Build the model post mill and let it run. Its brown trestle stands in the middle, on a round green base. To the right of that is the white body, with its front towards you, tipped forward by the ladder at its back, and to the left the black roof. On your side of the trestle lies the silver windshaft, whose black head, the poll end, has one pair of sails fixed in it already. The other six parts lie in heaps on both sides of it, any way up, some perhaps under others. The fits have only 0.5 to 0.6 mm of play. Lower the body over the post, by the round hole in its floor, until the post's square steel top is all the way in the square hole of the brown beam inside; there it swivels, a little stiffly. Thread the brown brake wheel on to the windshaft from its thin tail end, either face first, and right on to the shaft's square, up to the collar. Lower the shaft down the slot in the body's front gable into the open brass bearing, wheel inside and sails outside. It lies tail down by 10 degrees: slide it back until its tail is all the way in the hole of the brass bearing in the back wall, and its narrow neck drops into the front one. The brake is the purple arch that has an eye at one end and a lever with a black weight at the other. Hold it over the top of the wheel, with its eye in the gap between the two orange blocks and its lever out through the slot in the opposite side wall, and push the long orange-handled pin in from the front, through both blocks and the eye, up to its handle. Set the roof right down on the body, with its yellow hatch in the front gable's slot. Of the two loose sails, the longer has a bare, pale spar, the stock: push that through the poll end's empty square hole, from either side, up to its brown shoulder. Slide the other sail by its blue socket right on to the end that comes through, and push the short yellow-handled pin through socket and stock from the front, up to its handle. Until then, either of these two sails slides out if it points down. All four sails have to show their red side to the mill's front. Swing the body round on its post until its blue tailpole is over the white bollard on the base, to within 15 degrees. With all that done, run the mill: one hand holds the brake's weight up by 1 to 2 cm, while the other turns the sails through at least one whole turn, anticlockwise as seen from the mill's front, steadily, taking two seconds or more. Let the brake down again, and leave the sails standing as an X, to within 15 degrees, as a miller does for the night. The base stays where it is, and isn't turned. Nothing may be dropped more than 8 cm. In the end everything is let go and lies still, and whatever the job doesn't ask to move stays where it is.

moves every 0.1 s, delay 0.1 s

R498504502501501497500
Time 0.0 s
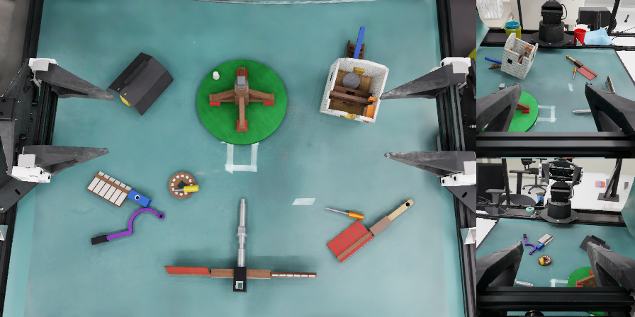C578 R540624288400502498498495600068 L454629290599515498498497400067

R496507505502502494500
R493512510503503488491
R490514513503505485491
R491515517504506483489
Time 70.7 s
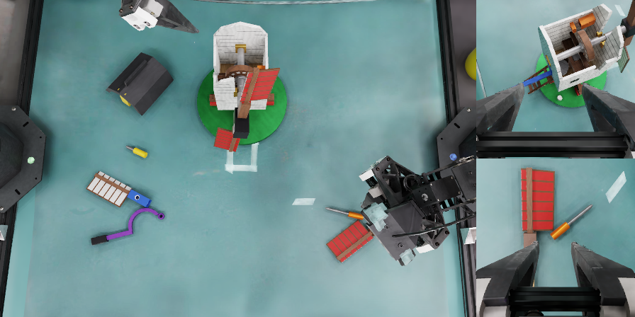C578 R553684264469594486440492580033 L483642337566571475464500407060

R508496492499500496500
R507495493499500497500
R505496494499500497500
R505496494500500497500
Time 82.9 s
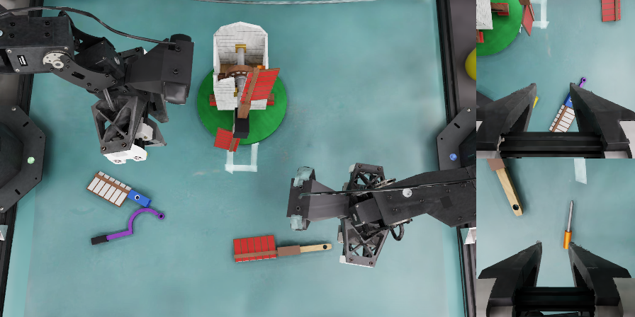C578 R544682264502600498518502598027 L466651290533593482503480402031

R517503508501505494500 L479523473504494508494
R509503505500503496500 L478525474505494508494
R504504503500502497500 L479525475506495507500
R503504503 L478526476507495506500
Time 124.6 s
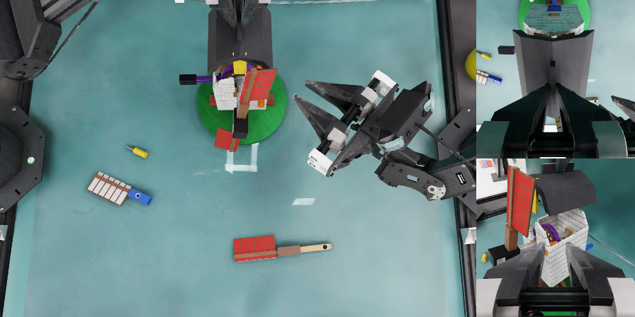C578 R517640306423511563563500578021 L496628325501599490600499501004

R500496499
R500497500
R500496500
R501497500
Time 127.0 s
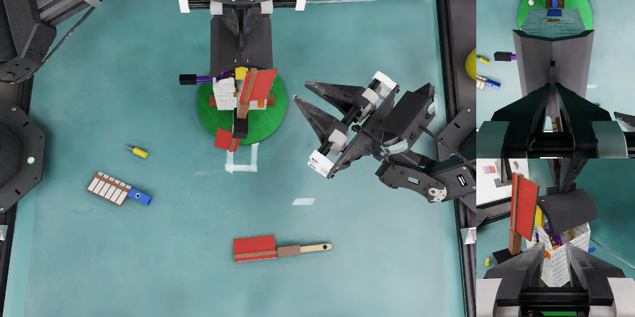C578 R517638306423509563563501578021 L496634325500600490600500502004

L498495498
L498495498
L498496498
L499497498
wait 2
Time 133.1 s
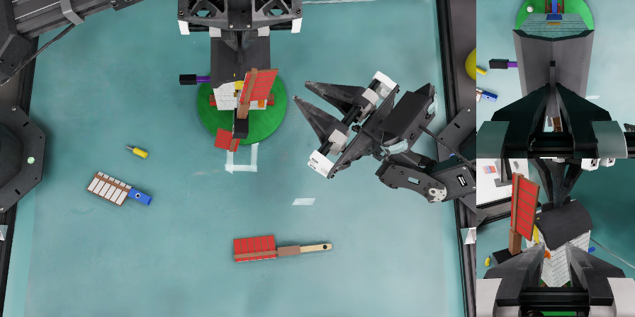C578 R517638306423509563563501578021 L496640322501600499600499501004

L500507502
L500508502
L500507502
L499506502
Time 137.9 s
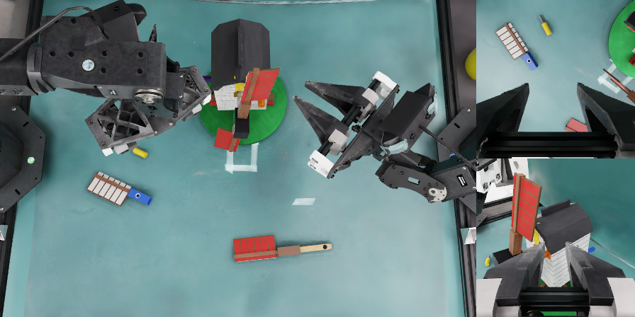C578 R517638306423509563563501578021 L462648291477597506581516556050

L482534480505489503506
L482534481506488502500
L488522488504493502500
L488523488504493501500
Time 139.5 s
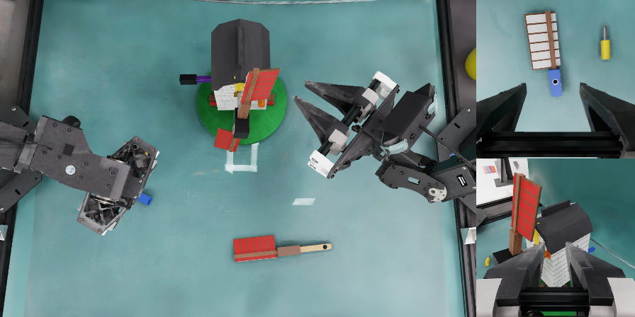C578 R517638306423509563563501578021 L444679276478597511551501586055

L493510496501498501500
L493509496501498501500
L493509495501498501500
L493509496501497501500
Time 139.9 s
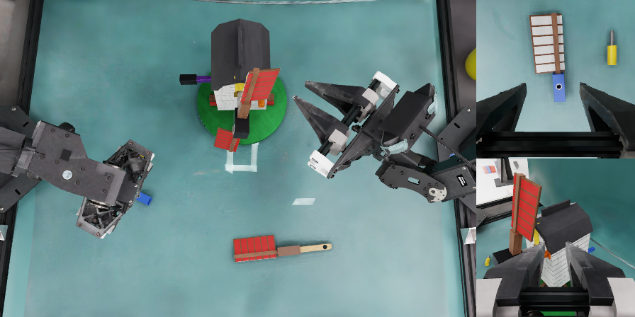C578 R517638306423509563563501578021 L443681275478597512548500588055

L494507496
L495505497
L497504498
L497503498
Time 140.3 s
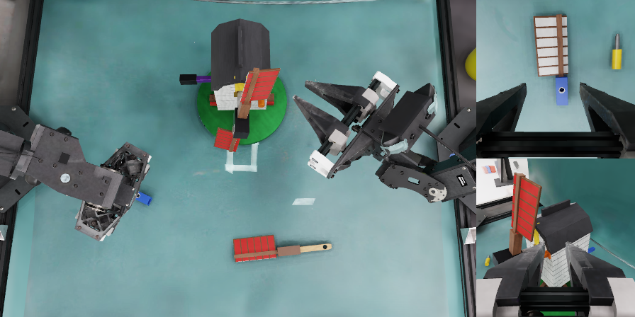C578 R517638306423509563563501578021 L442682274479597512546500589055

L497503499
L497503499
L498503499
L498502500
hold
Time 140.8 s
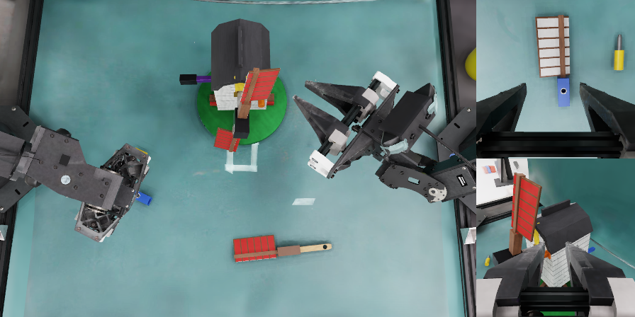C578 R517638306423509563563501578021 L442683274478597512546500589055

hold
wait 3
L499507501
L499514502500499500500
L498518503499498500500
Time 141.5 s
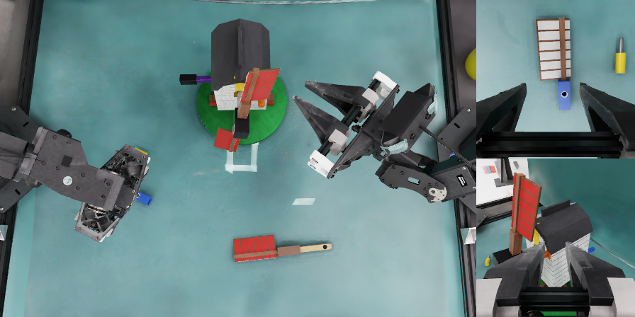C578 R517638306423509563563501578021 L441685274477597512546500589055

L498518503
L498516504499497500500
L499511504
L500509504
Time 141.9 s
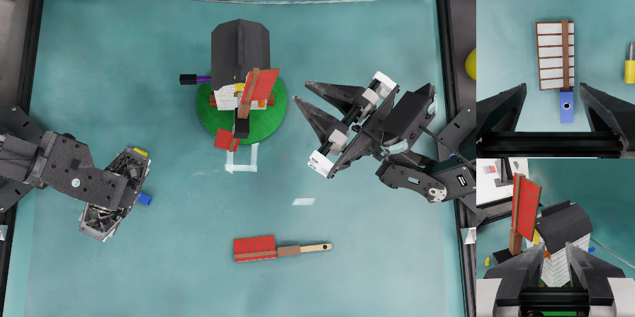C578 R517638306423509563563501578021 L440690274476597511546501589055

L500508503
L500508503499498500500
L500508503
L500508504
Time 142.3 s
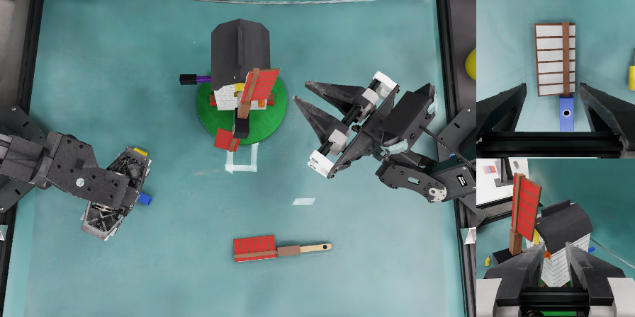C578 R517638306423509563563501578021 L439693275476597510544502590055

L500507503
L500504503
L501501503
L501500503
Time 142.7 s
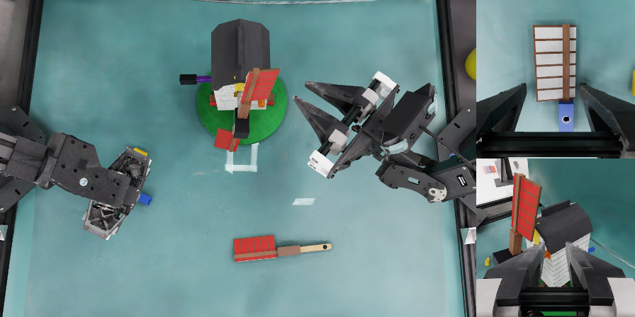C578 R517638306423509563563501578021 L439695275476597510544502590055

L501500502
L501500502
hold
hold
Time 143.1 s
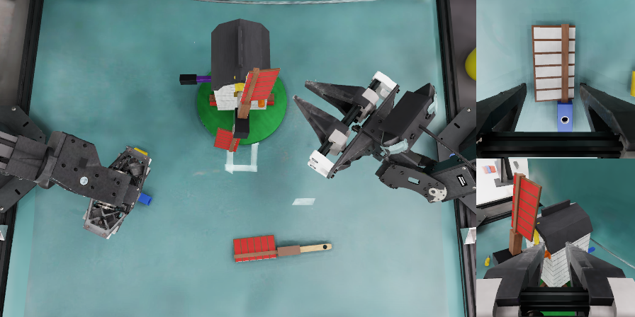C578 R517638306423509563563501578021 L439695275476597509543502590055

hold
hold
hold
L501499500500499500460
L501500500500499500460
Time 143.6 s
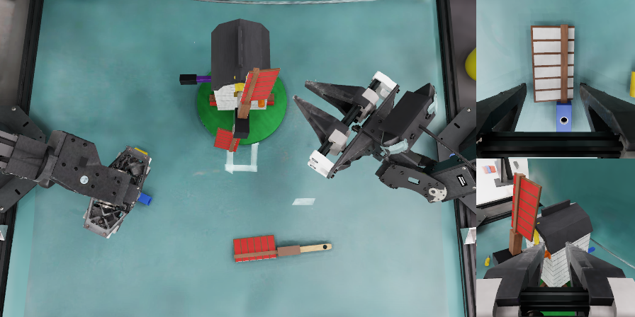C578 R517638306423509563563501578021 L439695275476597509543502590042

L501499500500499500460
L501499500500500500461
L500500500500500500461
L501499500500500500461
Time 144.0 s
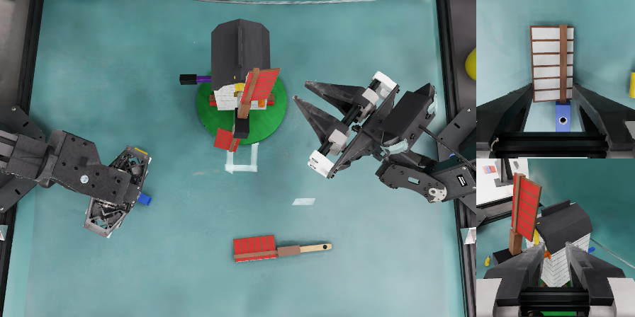C578 R517638306423509563563501578021 L439695276476597509543502590040

L501491500
L501483500
L503475499
L505472499
L505480498
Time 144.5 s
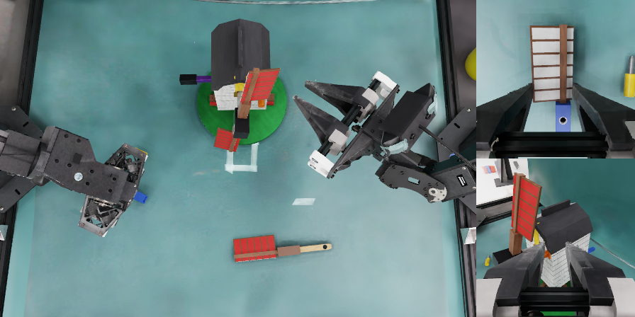C578 R517638306423509563563501578021 L438689276474596510543502590040

L505489498
L504494498
L505496498
L505496498
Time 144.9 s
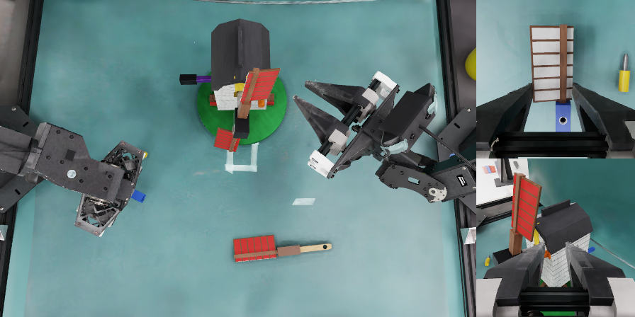C578 R517638306423509563563501578021 L438687276474596510542502591040

L504497499
L502498499
hold
hold
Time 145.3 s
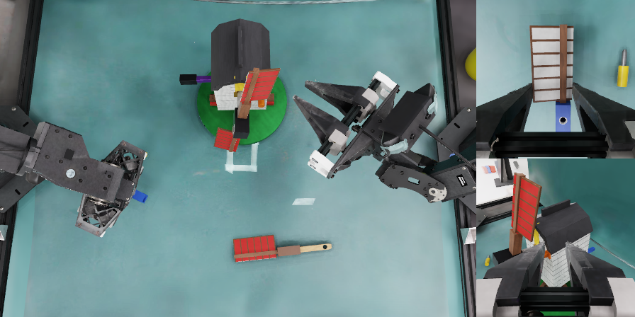C578 R517638306423509563563501578021 L439686276475596509543502590040

hold
R499499500504501498500 L505496498499502497490
R498497500508501497500 L511493496498505494490
R496495499514501494500 L519486492497509490490
R494492497518501493500 L525481490496511487490
R492490495520502493505 L528477488496513484490
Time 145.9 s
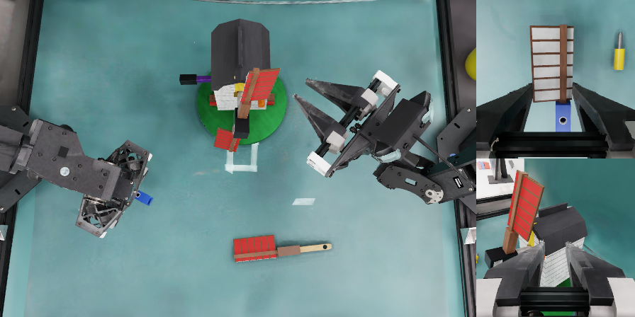C578 R516638306424505565564484576021 L445682274486599507550501587040

R492489495521503493505 L529475487497514484490
R492489494521503493505 L529472487497514484490
R493489494520503493500 L528470486497514483490
R493489493520503493500 L526468487498514483490
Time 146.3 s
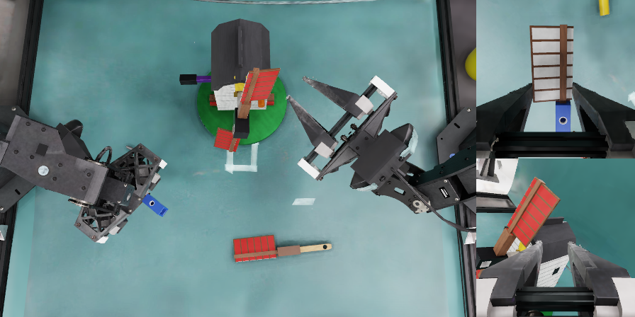C578 R514635305427495568563458565027 L454673270506600503563494577040

R493489493520503493500 L526466486498514483490
R495492494512502496500 L517477490499509489490
R495492494512502496500 L516476490499509488490
R494491493515503495500 L518471489499511486490
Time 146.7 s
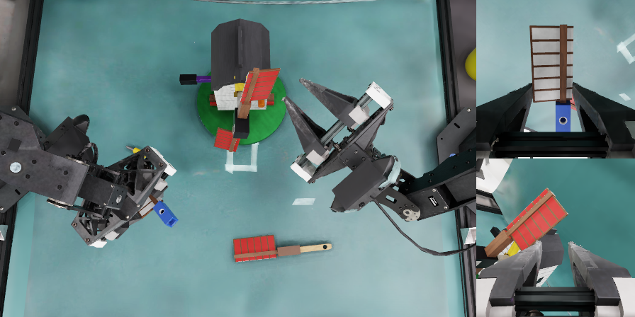C578 R513632303428488568560440553027 L461664267521598500571485569040

R495493494512502496500 L515476490499509489490
R495492493512503496505 L515473490500509488490
R495491493515504495505 L516468489500510486490
R496492493511503497500 L513473490500509489490
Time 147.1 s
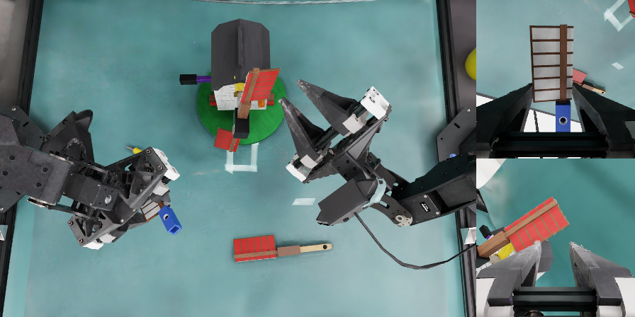C578 R512630302430481569557427538031 L466654264535594496575475561040

R496492492511503497500 L512471490500509488490
R495492492514504495500 L513466489500510486490
R495493493512503496500 L511471490500508488490
R495492492512503496500 L511469490501508488490
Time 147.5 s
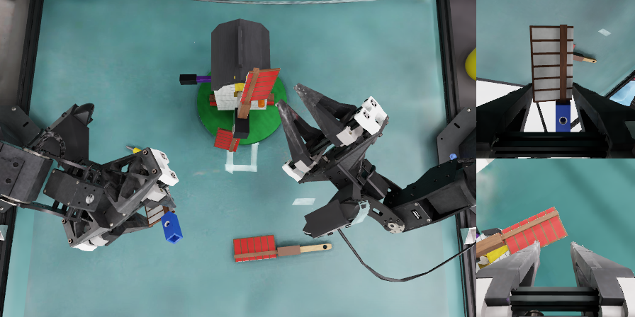C578 R511629300431475568553418523031 L469645262546588492577465553040

R495492491514504495500 L511464489501510486490
R496493492511503497500 L509468490501509487490
R495493490512504496500 L508470491501507488490
R495492490516506494500 L507469491501507488490
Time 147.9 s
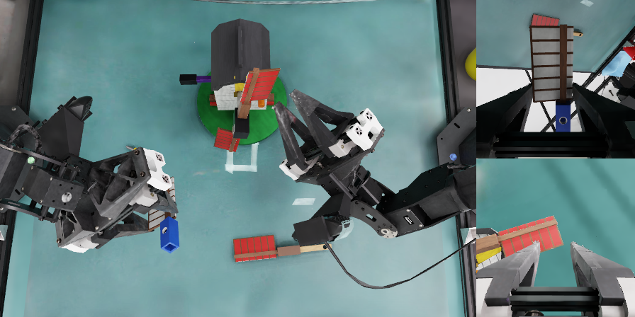C578 R509627297432469567547412507031 L472635260556582488576454546040

R494491487518507494500 L505477492501506491490
R494491487518507494500 L504487495500504495490
R494492486518507494500 L503495496500502498490
R494492486518507493500 L503496497
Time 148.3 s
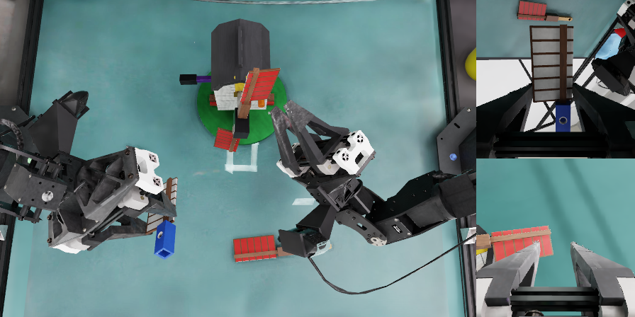C578 R507625293435460564536409480031 L473630259561578486575449542040

R493493486517508493500 L503497497
R493493486517508493500 L503497497
R493494485517508494500 L503498498
R493495485517508494500 L502500498
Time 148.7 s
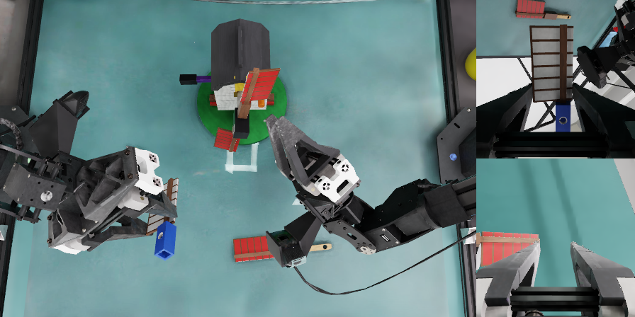C578 R505624289436453561522413456031 L473629258562577485574449542040

R493496485518508493500 L501501499
R493496486517509493500
R492496485517509493500 L500502499
R492496485517509493500
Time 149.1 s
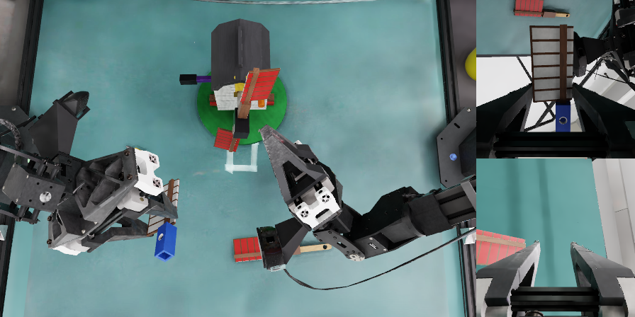C578 R502624284437447557506424435031 L473629258562577485574448542040

R491497485517509492500
R491498485516509492500
R490499486516509492500
R489499485516509492500
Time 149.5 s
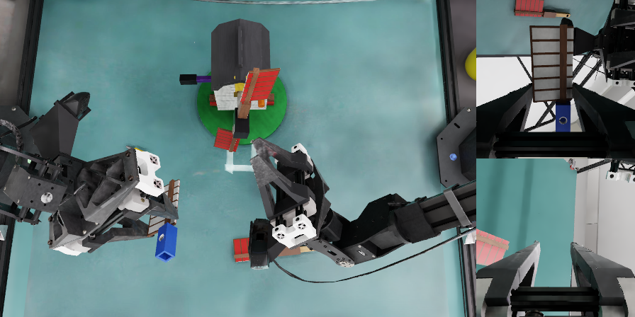C578 R499625280436443552490439422031 L473629258562577485575448542040

R489499485516509493500
R489499485516509493500
R489499485517509493500
R490499485517509493500
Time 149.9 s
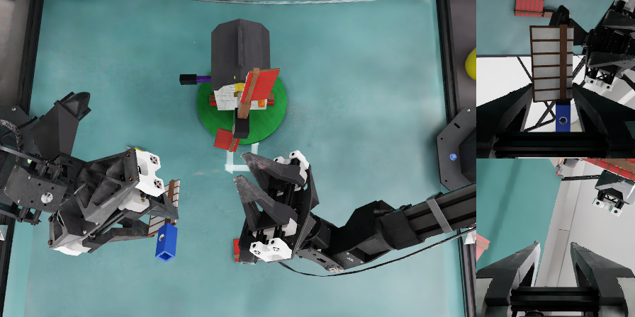C578 R495627275435440546472463412031 L473629258562577485575448542040

R490499485517510493500
R490498484517510494500
R490498484517510495500
R491498484517510495500
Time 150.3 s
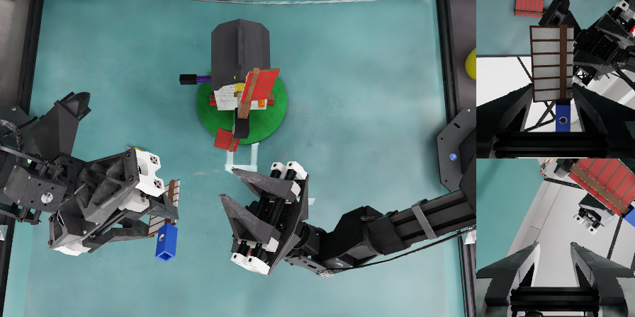C578 R491628270434437541457487411031 L473629258562577485575448542040

R491497484517510495500
R491496484517510496500
R491496484518511496500
R491496484518511497500
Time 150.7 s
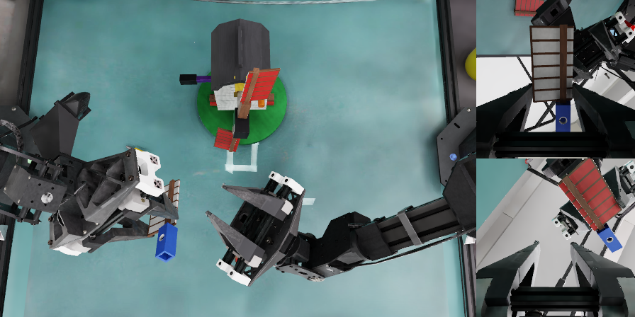C578 R487630264434434534445512417031 L473629258562577485575448542040

R492496483517511497500
R492496483517511498500
R493495484518512498500
R494495485517511499500
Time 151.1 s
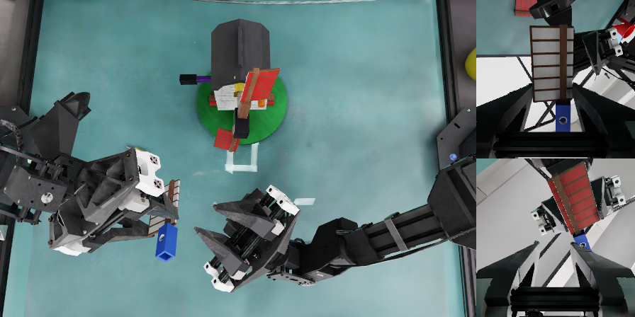C578 R484631259434430528436534431031 L473629258562577485575448542040

R496494490511507500500
R497494491509507500500
R497494492509507501500
R497494491509507501500
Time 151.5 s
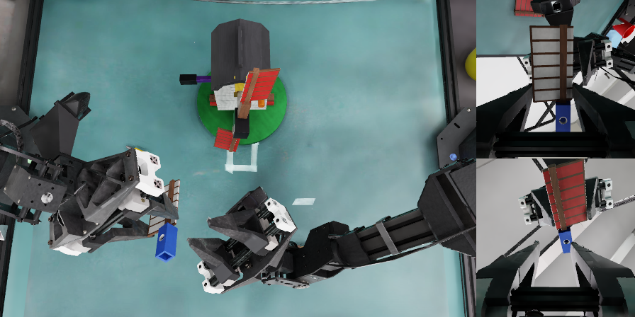C578 R482631255435428523430544444031 L473629258562577485575448542040

R497493492507506501500
R498493492507506501500
R498493491508506501500
R498493492508506501500
